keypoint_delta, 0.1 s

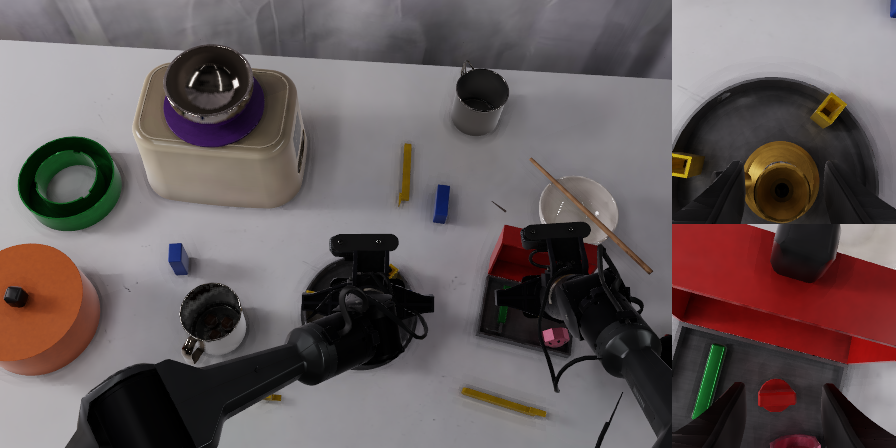R 293 909 334, 10 92 38, 99 -10 -1, 41. L 41 896 331, 2 87 50, 100 -1 -2, 42. Camera 981, 0 90 44, 100 0 0

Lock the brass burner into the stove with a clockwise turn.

R500500500496500500504500500 L499496500502500501493499500
